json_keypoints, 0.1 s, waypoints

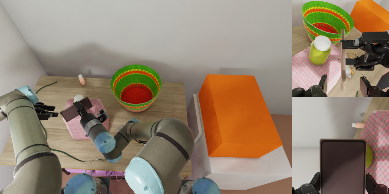R 363 345 322, 71 62 -33, -25 -22 -94, 72. L 311 436 373, 29 -68 -67, -71 -62 32, 56. Camera -102 4 1124, 57 0 -82, 3 -100 2
{"right": {"points": [277.2, 270.4, 361.2, 373.9, 355.0, 365.2, 351.2, 334.9, 278.2]}, "left": {"points": [275.6, 517.1, 453.4, 283.7, 411.7, 385.1, 337.9, 459.3, 360.5]}}

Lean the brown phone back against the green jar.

{"right": {"points": [277.1, 270.2, 360.9, 368.7, 350.6, 346.2, 356.2, 339.5, 297.6]}, "left": {"points": [276.6, 512.7, 449.6, 290.8, 412.5, 378.6, 333.2, 450.0, 359.2]}}
